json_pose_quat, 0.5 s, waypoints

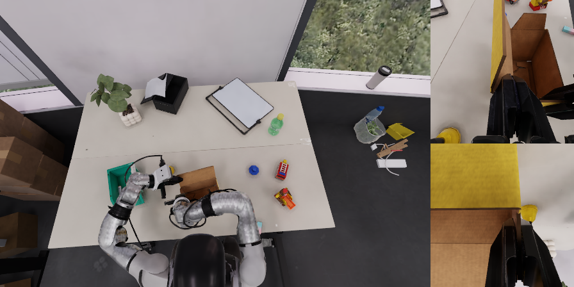R 259 97 114, 51 11 -85, -24 97 -2, 2. L 308 100 177, 18 -80 -57, -97 -24 3, 0. Camera 69 -32 1002, 43 -1 -90, -2 -100 0
{"right": {"position": [0.259, 0.097, 0.114], "rotation": [0.270, -0.119, 0.955, 0.026], "gripper": 0.002}, "left": {"position": [0.308, 0.100, 0.177], "rotation": [0.295, 0.703, -0.542, 0.354], "gripper": 0.000}}

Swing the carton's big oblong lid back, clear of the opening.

{"right": {"position": [0.258, 0.100, 0.113], "rotation": [0.271, -0.129, 0.953, 0.029], "gripper": 0.000}, "left": {"position": [0.357, 0.112, 0.144], "rotation": [0.289, 0.704, -0.545, 0.352]}}
